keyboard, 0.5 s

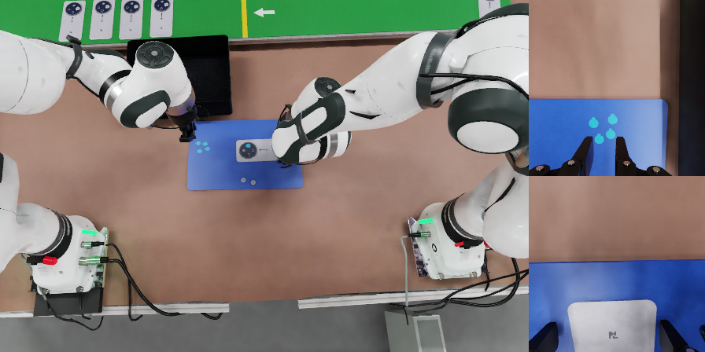R 52 1024 423, -26 97 -2, 4 -1 -100, 90. L -208 933 435, 0 100 0, -2 0 100, 23. Camera 1029, 0 95 31, 100 0 0

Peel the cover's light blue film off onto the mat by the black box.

L> a1 s1 x1
